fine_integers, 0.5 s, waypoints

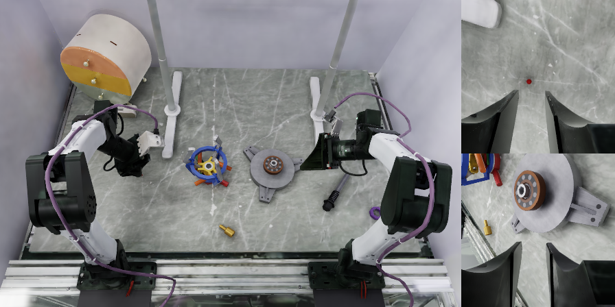R 296 -217 95, 26 79 -56, 40 -62 -68, 29. L 299 280 59, 11 -49 -87, -97 -26 2, 33. Camera -175 42 954, 51 -4 -86, -1 -100 4
29582,-21707,9522,-21915,-3183,-5264,2910,29932,28005,5899,21864,-16708,5645,3289

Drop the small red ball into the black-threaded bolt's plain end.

28036,-30131,8654,-24255,4112,-2844,3000,29928,27981,5897,21858,-16719,5640,3400
